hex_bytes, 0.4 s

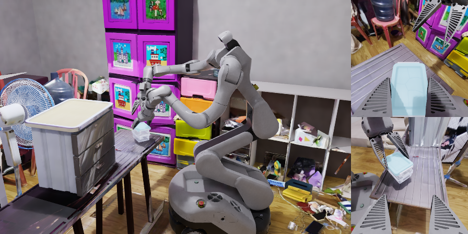R -241 734 2073, -14 75 -65, -98 0 21, 113. L -225 756 1903, -31 77 57, 87 -1 49, 96. Base. Camera 862, 0 34 94, 100 0 0

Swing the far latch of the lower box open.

94A7F6B0B94E80E69B3D47356BF75B67C7FC9DD4A4800800800
